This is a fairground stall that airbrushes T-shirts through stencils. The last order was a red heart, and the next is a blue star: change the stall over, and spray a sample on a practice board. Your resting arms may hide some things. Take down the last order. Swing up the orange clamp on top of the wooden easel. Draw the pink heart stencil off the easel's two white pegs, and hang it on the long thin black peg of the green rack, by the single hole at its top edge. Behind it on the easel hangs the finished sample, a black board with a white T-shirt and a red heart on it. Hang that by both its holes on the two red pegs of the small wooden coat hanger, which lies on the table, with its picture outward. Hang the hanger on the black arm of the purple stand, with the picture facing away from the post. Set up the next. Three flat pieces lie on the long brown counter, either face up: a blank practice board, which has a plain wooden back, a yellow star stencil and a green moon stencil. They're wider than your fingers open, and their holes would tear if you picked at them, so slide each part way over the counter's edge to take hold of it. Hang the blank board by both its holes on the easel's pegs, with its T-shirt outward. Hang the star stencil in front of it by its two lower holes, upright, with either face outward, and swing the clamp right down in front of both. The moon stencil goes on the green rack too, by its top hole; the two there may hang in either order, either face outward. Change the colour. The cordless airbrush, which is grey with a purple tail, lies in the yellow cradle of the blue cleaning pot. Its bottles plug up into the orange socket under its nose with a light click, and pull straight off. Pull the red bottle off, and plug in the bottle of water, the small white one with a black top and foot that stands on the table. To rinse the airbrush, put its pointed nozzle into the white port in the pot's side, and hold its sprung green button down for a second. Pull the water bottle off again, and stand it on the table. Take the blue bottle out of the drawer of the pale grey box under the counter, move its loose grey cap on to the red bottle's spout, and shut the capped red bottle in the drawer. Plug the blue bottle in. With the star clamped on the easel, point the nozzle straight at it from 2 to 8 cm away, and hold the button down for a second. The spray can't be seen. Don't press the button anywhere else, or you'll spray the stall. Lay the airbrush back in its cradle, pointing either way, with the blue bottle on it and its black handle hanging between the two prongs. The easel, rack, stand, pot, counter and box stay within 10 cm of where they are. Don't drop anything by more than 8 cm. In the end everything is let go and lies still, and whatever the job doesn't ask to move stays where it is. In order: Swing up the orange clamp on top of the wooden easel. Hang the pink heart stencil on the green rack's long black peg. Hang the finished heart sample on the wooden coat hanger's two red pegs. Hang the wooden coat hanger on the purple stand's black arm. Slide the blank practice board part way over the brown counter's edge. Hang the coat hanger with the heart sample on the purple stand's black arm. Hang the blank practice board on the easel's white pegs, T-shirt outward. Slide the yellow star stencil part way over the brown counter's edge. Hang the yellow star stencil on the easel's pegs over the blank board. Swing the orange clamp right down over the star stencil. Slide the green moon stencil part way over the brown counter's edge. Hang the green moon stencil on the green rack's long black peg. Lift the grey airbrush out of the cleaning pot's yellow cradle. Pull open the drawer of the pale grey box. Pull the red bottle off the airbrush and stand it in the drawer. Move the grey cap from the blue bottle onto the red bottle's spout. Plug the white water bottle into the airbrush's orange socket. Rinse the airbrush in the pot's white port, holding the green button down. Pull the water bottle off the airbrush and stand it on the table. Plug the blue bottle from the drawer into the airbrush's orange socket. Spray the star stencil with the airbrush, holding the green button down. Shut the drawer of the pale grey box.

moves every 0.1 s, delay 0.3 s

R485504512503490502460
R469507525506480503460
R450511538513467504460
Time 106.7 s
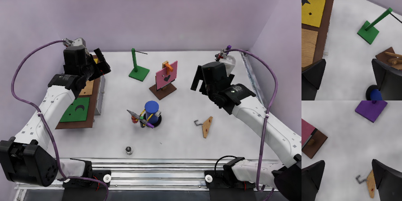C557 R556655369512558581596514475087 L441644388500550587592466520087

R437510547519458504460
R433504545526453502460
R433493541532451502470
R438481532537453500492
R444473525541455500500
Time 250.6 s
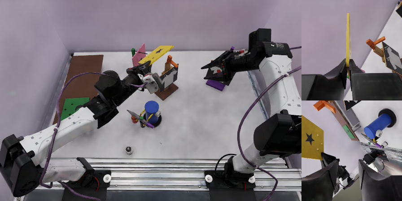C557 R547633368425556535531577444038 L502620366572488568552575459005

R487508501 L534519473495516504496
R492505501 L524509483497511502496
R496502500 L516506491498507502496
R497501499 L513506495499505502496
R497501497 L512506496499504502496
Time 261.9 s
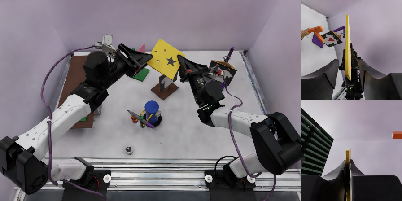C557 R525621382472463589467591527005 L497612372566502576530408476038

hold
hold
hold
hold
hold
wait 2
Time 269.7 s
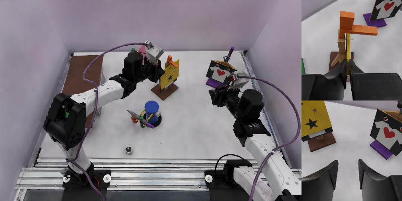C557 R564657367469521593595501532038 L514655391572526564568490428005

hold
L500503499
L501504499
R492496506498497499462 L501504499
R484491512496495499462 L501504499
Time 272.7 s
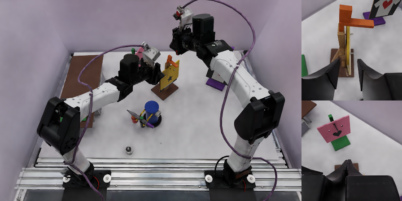C557 R516632408441540571578502563000 L511653387572525564568491427034

R484520498495495495500 L491499493
R486520497495495495500 L491498493
R487519496495496495500 L492497493
R487517495495496495500 L492497493
R487516495495495496500 L492496492
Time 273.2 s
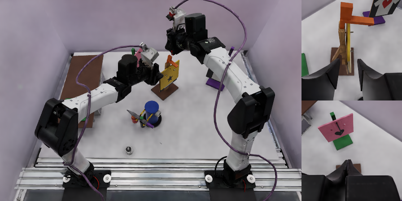C557 R512636410441544568576502564000 L510654387572526564568490427034

R489514495496496496500 L492497492
R492513494496496496500 L493496494
R493512493497496496500 L496498496
R493510493497496496500 L498503498
R493510493497496497500 L499505498
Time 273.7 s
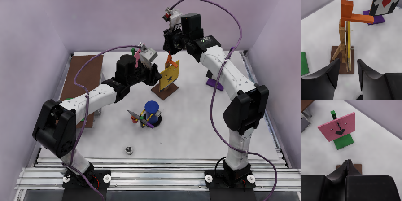C557 R510638411441547566576503565000 L508653386572526564568490427034

R493510493497496497500 L499504499
R493511492497496497500 L499502499
R494511493497497497500
R495508495498497498500
R497505497
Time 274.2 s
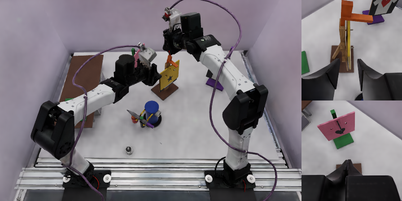C557 R510638411442548565575502566000 L508652385572526564568490427034

hold
hold
hold
hold
hold
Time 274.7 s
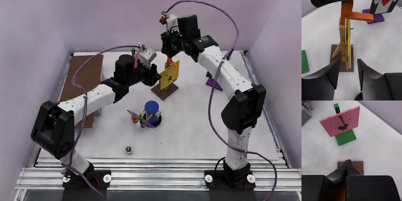C557 R508641409441551562573501568000 L508653385572527564568490427034

R506492496502500503500 L488509499496499503531
R510484492504498505500 L475519497492499507531
R513485490504499505500 L453520502489496509522
R514478488505499505500 L437518507487493511500
R515475490506501504500 L426516509487491511500
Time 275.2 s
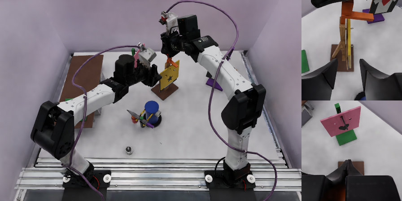C557 R508642409440552561572502569000 L506653385572528563568489428053

R514476492506501504500 L422516508486489511500
R513479494506501504500 L422511504487489509500
R513481494506501504500 L422506502488489508500
R514482494506502504500 L422502496489488507500
R514483494506502504500 L422499493489488507500
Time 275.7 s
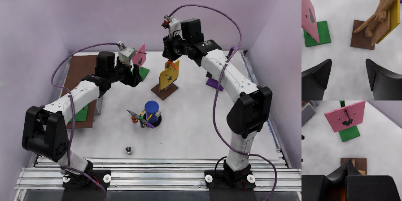C557 R509642405438551560571504571000 L479661389558546567579487441064

R514483494506502504500 L424499486488488506500
R514482495506502504500 L425498481487488505500
R514482495506502504500 L426499473487488504500
R514483494506503504500 L428499467486488503500
R513484494506503505500 L432498459486488501500
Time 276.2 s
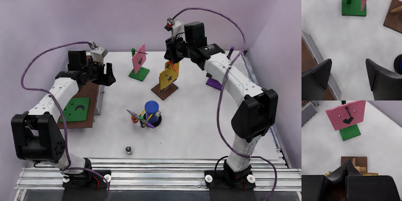C557 R511643402436549560570504571000 L446664389539561570591486461064

R513484494505503505500 L435496455486487500500
R513484495505502505500 L441496449486487498500
R513485496505502505500 L445495445486487497500
R513487495505502505500 L457501448487489495500
R513487495505503504500 L468506452489490495500
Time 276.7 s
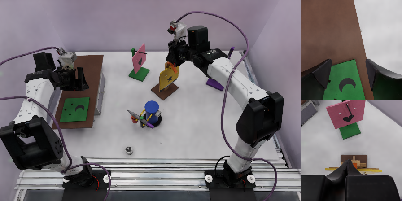C557 R513644400436547561570504571000 L414665377521573566598484486064

R512487495506503504500 L483510471494495496500
R512486496506503504500 L492512489499499499500
R513487496506503504500 L500519498
R514488497506503504500 L502524503500503499500
R514489498506503504500 L500523504
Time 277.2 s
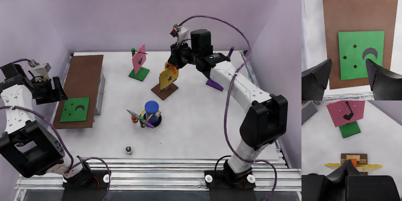C557 R515645398435545562570504571000 L396665361510579560598482508064

R514490498506503504500 L500520505
R513490498506503504500 L502518502500502498500
R512491497506503504500 L504518499498502497500
R511496498505503503500 L504512500499502497500
R510500499504503503500 L503509501
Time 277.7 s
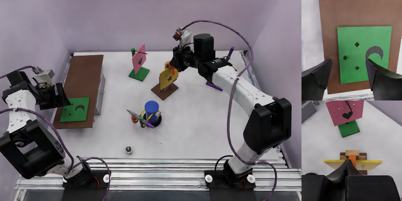C557 R517647396435542563570503571000 L396673359511581558598481507064

R509505499503503503500 L502506503
R509508498502503502500 L501504503
R509506498501503502500 L501504503
R509506498499503501500 L501504502
R509506498498503501500 L501504502
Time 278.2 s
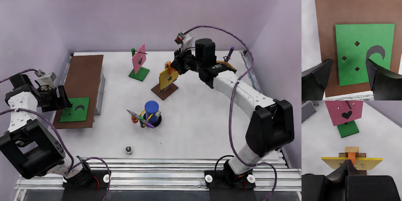C557 R518649395434538565571501571000 L397676359513581557598480507064

R509506498497503500500 L500504501
R509506499497503500500 L500503501
R509506499497503500500
R511502497498503501500
R513498496500503502500
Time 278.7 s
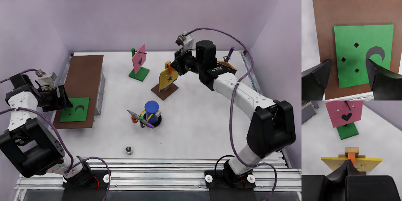C557 R518649395434536566570500571000 L397677359515581557597478506064

R513493494499503501500
R510488493499502499500
R506488494
R504489494498500498500
R503488497
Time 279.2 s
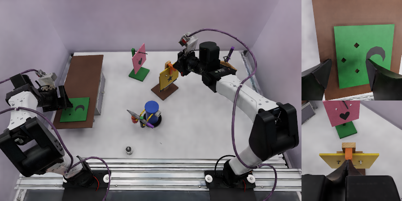C557 R521649394435535567572502569000 L398677359515581557597478506064

R502488499
R501488500
R500488500
R501488500
R500488501
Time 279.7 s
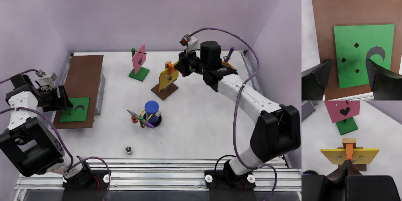C557 R522649393435539566572503569000 L398677359515581557597478506064

R500488502503500500500
R500489502504500501500
R500491502504500501500
R500494502503500501500
R500495502503500501500
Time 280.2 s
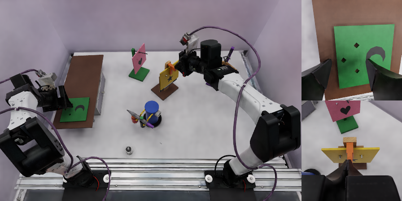C557 R522648392436540565572504569000 L398677359515581557597478506064

R500496502
R499497502
R499498501
hold
R500502500
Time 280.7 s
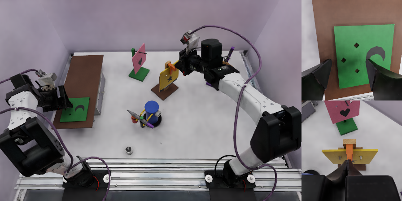C557 R522646393436538566572503569000 L397677359515581557597478506064

R500504499
R500505499
R500505499
R500504499
R500504499
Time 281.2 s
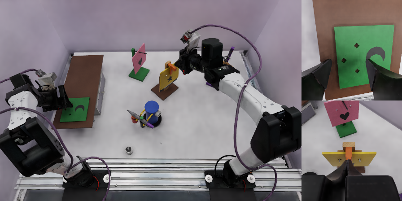C557 R522645393435536567572502569000 L397677359515581557597478506064

R500503499
R500503499
hold
hold
hold
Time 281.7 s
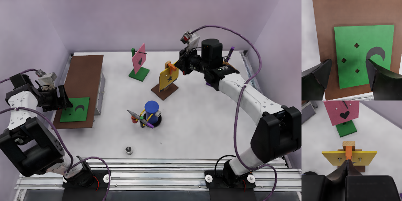C557 R522646393435537567572502569000 L397677359515581557597478506064

R483496500498498505540 L500503500
R466491501496495511540 L499506501500500502500
R444487497490491518540 L499508501
R425484494485487523529 L499511501500500501500
R413492487478484525525 L499512499
R410502480472483524515 L500512498
R413516473465484521500 L501513496
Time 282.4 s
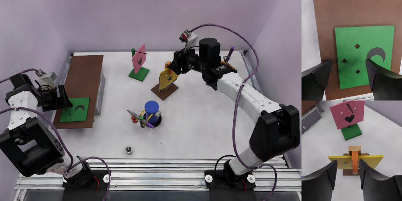C557 R516644393431534564570510571046 L397677360514580558598479506064

R416525467460484517500 L501512496
R420532463457485514500 L500513495496500501500
R423535460455486511500 L500514495495499502500
R428541456453487508500 L504509496497497501500
R432545453452487505500 L510504498498496500500
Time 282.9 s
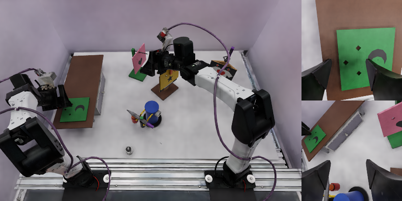C557 R485646386413531539549549572066 L396677361513580559598480505064

R437551452451488502500 L516503498499496499500
R441555452450489499500 L519500499500496500500
R450558459453492496500 L521498499501497501500
R458560465456494494500 L522499499501497501500
R469553478466498493500 L522500499501497500500
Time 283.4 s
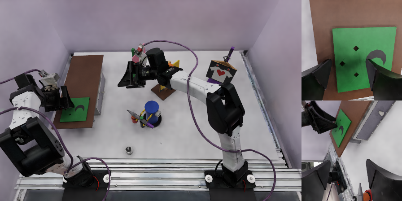C557 R460660372406534509534583544066 L399679360513581557598480507064

R476544488476501494500 L522501499500496500500
R479527491485501496500 L522501499500497499500
R477513490492499499500 L521501499
R476497492497498502500 L519502498500498499500
R477487494500497503500 L516503498500499499500
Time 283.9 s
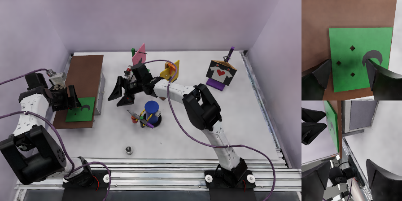C557 R448680365408538492538592508066 L408678361512581557598480507064

R483492495 L513505497
R489500496 L511507496499500499500
R493511494496499498500 L508507496
R494516492495499497500 L507507495
R494516492495499497500 L505507495
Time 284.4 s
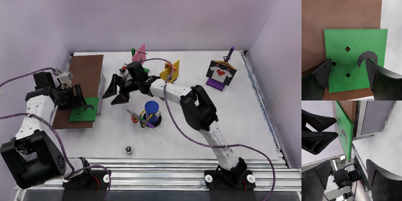C557 R442674365406534492533594509066 L414678361513580558598480506064

R495515493496499497500 L505506495
R496510494497499498500 L505504494498498499500
R498503497 L505503494498497499500
R499496500 L502497492498498499500
R500494502 L498492491498500498500
